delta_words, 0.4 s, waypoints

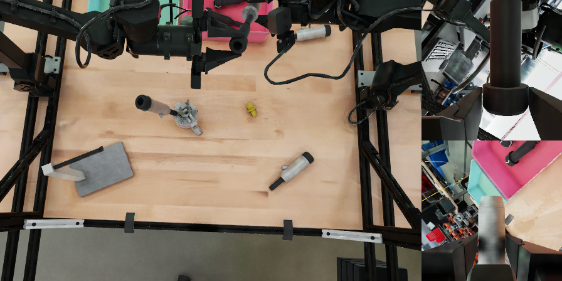R 100 666 436, -80 51 33, 22 75 -63, 30. L 51 568 299, 100 5 -2, 5 -82 58, 34. Camera 884, 0 98 20, 100 0 0

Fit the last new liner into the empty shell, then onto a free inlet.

R down 1 away 1 tipaway 0 close 30 L right 23 down 48 away 72 tipnear 1 close 34
